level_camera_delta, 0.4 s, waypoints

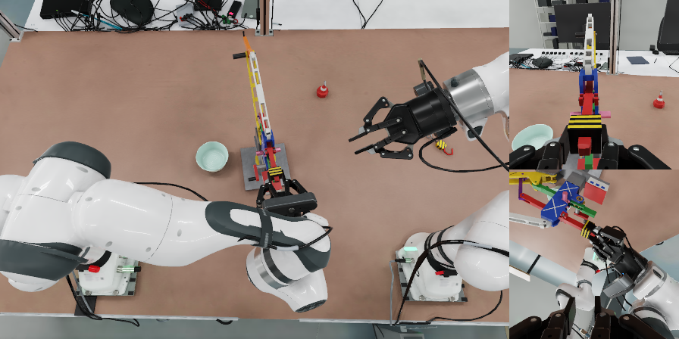R 201 574 289, -80 58 -16, 42 35 -84, 26. L 39 789 303, -16 31 94, 99 1 17, 35. Camera 1060, -2 93 38, 100 3 0

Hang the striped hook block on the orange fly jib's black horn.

R500500500500500500501 L498501499500500500515
